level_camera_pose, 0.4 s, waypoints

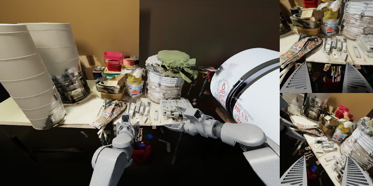R 185 453 467, -47 46 76, 61 -45 65, 119. L -67 550 503, -4 54 84, 100 0 4, 119. Base. Camera 670, 1 54 84, 100 -1 0
R546613367453546576561455565119 L483638376496554584600500504119 B500500500

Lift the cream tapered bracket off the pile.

R546613367453546575561455565120 B520494500
